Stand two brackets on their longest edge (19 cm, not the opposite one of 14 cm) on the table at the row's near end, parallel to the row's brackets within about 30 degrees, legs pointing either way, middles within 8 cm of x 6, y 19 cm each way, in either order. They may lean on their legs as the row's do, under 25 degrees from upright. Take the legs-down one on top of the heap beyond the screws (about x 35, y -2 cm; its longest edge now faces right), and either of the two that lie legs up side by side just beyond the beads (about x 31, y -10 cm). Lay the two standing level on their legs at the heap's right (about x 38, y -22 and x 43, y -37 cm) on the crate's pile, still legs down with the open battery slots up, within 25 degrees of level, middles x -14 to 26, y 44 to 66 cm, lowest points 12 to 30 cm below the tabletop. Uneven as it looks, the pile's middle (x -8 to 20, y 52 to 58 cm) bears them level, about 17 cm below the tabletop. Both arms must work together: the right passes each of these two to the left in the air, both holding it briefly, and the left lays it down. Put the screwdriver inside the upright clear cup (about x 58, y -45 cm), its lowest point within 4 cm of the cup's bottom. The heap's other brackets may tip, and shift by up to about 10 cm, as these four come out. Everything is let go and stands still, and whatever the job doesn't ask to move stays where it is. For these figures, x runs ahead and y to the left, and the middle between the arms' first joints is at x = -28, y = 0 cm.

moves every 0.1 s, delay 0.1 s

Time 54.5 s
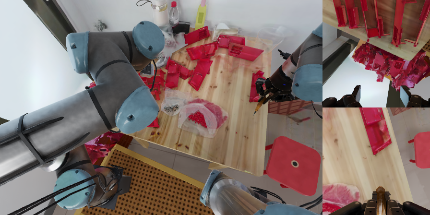C566 R596649329499600499581500442014 L436625335442580518503524403086

R548492606514500490490 L428492512
R548492607514500490490 L444494509
R548492607514500491490 L464496506
R548492607514500491490 L478497503
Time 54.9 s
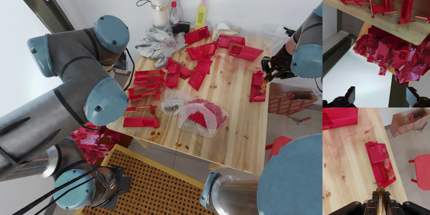C566 R608647355507599510581500442014 L422623338442579518503524403088

R547493606514500491490 L488498502
R547493606514500490490 L494499501
R547493606514500490490 L497500500
R548492606514500490490
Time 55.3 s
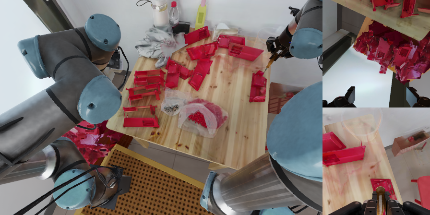C566 R618646377514597520582500442014 L420623338442579518503524403088

R548492606514500490490
R548492606514500491490
R544497602512500492490
R541503598510500493490
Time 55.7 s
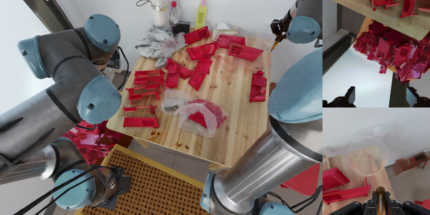C566 R631644405523592532582500442014 L419623338442579518503524403088

R535512590508500495490
R531519582505500496490
R523520566503500498490
R517519551
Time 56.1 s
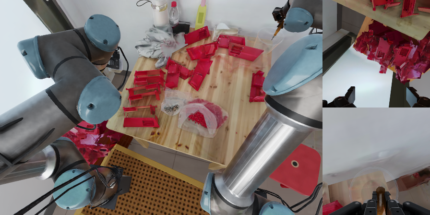C566 R639647425526590536582500442014 L419623338442579518503524403088

R510514533
R506509520
R503505511
R501503505
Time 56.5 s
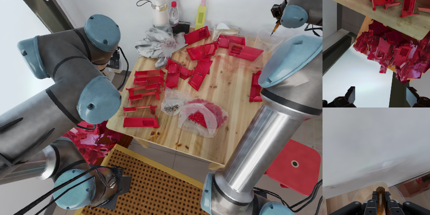C566 R641650431526589537582500442014 L419623338442579518502524403088

R500502503
R500501501
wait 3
R500506500
R499513500
R499529500
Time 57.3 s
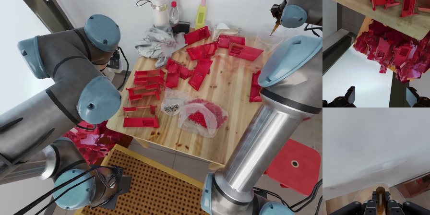C566 R642651431526589537582500442014 L419623338442579518502524403088

R498545499
R498555498
R498560498
R498555498
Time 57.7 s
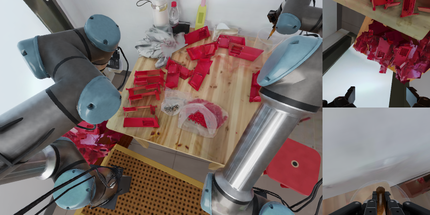C566 R641663431526589537582500442014 L419623338442579518503524403088

R498547498
R498538499
R499531499
R499522499
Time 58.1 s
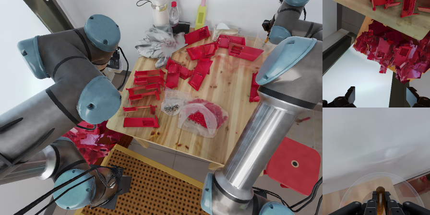C566 R641672431526589537582500442014 L419623338442579518503524403088

R499514499
R499509500500500500514
R500505500500500500513
R500503500500500500513
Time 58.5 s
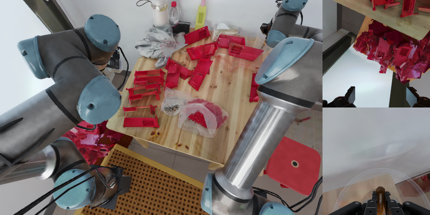C566 R641675431526589537582500442014 L419623338442579518503524403088

R500502500500500500513
R500501500500500500510
R500501500
R499501499
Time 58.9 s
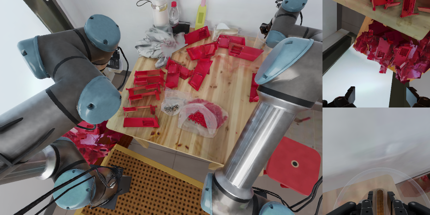C566 R641675431526589537582500442028 L419623338442579518503524403088

R499494499
R499487498
R498469497
R497451495
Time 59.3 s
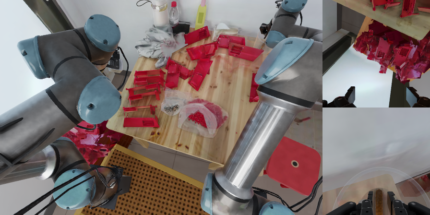C566 R641674430526589537582500442028 L419623338442579518503524403088

R494436491
R492427487
R485421472501500500540
R479418458501501500540
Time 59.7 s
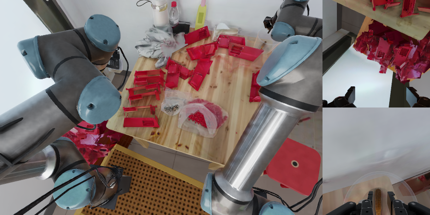C566 R639658427526589537582500442028 L419623338442579518503524403088

R475424448500501500540
R472429443500500500540
R476444451500500500540
R480456460500500500532
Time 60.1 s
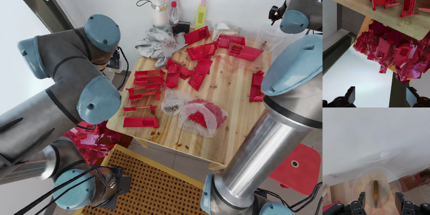C566 R634643416526589537581500442068 L419623338442579518503524403088

R486471473500500500519
R491482484500500500519
R495489491500500500510
R497494495
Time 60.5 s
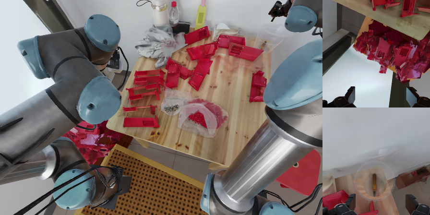C566 R631636410526589537581500442087 L419623338442579518503524403088

R498496497
R499497498
R499497499
R499497499
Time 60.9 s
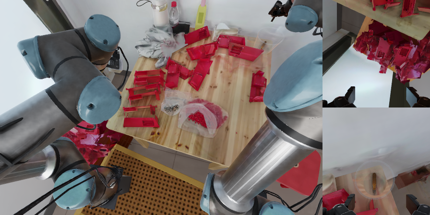C566 R630636409526589536581500442087 L419623338442579518503524403088

R499497500
R499497500
R500498500
R500498500
R500497500
R500497500
R500497500
R500497500
R500497500
R500497500
R500498500
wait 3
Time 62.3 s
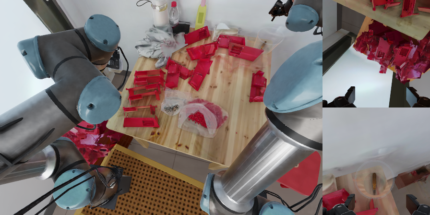C566 R630635409526589537581500442087 L419623338442579518503524403088

hold
hold
hold
hold
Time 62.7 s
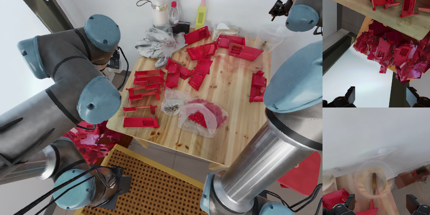C566 R630635409526589537581500442087 L419623338442579518503524403088

done
